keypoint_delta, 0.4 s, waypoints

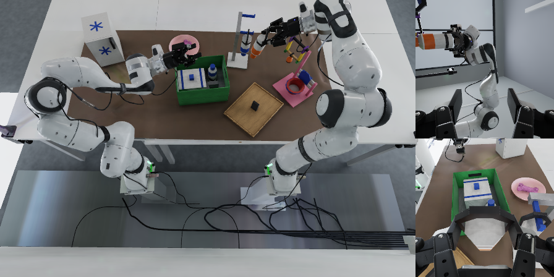R 271 820 821, -88 48 1, 3 2 100, 61. L -41 821 745, 92 -38 9, -37 -93 -4, 61. Camera 1193, 1 93 36, 100 -1 0

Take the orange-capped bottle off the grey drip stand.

R461490479479425525470422445 L500500500502505500498496500
